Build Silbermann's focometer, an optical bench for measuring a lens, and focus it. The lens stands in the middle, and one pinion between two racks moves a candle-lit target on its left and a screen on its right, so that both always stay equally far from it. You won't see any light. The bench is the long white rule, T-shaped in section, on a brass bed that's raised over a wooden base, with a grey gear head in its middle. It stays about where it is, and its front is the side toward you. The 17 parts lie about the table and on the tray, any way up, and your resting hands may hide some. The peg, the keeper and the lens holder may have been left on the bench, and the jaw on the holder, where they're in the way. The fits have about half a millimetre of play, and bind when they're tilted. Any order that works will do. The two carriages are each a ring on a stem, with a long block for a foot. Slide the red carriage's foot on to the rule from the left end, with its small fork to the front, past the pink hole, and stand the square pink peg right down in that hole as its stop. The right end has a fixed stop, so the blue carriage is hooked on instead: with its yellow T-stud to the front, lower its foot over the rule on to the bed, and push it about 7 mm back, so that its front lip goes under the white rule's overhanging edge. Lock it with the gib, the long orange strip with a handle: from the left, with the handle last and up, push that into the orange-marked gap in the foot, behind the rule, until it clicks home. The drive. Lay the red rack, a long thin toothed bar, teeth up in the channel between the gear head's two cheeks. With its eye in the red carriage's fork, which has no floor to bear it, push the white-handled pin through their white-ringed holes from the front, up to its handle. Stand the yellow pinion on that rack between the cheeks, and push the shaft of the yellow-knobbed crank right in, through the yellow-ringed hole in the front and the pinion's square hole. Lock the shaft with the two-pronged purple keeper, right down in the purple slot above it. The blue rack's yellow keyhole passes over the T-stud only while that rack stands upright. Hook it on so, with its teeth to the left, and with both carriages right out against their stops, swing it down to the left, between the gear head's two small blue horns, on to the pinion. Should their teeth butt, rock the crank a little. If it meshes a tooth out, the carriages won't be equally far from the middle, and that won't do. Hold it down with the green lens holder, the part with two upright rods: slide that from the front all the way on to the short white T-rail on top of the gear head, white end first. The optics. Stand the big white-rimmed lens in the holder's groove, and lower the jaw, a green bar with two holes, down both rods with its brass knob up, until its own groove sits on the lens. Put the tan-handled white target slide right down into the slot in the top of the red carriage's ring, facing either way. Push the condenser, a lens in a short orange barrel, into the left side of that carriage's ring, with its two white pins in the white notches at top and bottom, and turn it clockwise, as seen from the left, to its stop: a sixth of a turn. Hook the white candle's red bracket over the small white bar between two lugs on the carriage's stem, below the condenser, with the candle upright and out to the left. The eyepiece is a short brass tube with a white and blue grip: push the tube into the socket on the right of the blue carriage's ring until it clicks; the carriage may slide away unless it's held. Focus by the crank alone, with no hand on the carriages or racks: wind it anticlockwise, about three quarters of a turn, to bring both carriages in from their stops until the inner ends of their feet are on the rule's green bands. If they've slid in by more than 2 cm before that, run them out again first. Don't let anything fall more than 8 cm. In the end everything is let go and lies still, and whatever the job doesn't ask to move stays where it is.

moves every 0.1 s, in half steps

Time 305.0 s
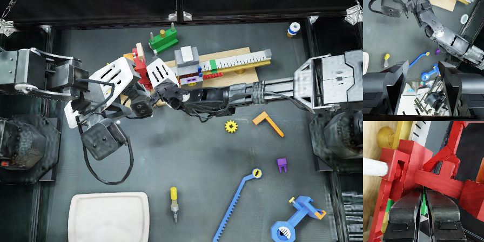C575 R471696345449557565463418543000 L475634297552585508577450539043

R473490485
R475490487
R475490485
R473490485
R475490485
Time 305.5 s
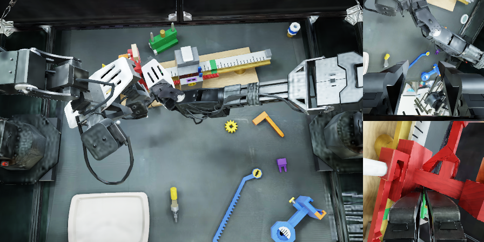C575 R468696345449557565463418543000 L475634297552585508577450539043

R475488485
R473490485
R475490485
R473490483
R473490485
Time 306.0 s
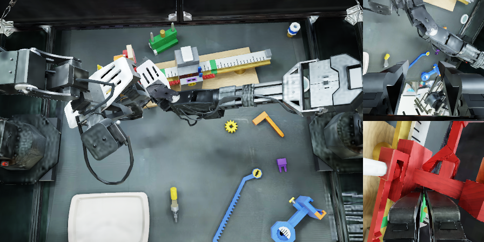C575 R465696344449557565463418543000 L475634297552585508577450539043

R475492483
R475490483
R473490483
R475490483
R475490483
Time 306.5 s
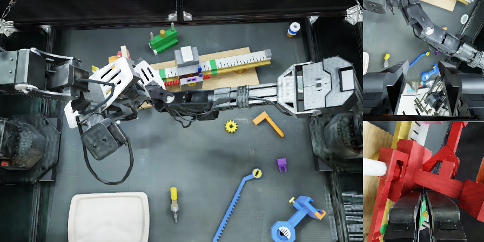C575 R462696344449557565463418543000 L475634297552585508577450539043

R475492483
R475490485
R475490485
R473490483
R475490483
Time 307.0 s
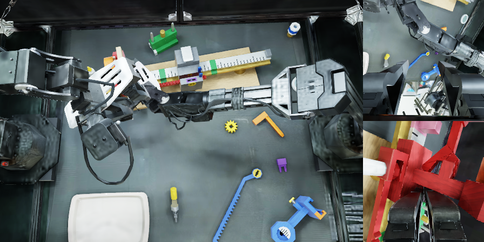C575 R459696343449557565463418543000 L475634297552585508577450539043

R475490483
R475492481
R475490483
R475490483498494502500
R473492481498494502500
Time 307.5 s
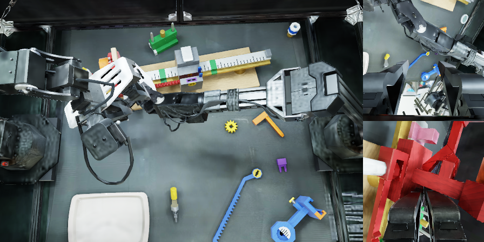C575 R456696342449557565463418543000 L475634297552585508577450539043

R477488483
R481488485
R485490487
R487490485
R489490487
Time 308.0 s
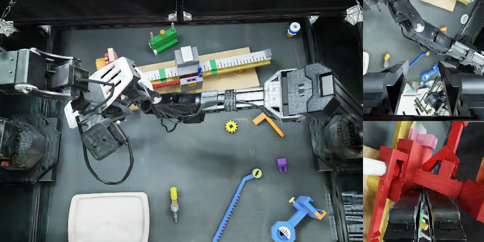C575 R454696342449557564463418543000 L475634297552585508577450539043

R489488485
R489488485
R489490487
R489488485
R489490485
R505464484500496504514
R523438483500496506512
R541426472498498504527
R550424462496500504519
R549426446494502502518
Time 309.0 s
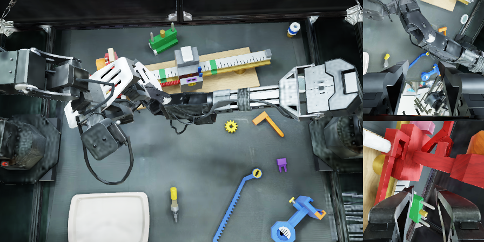C575 R462690339451559564462419545031 L475634297552585508577450539043

R544432432492504502510
R536442432492504502505
R532446430492504500500
R530448425490506499500
R530448421488506499500
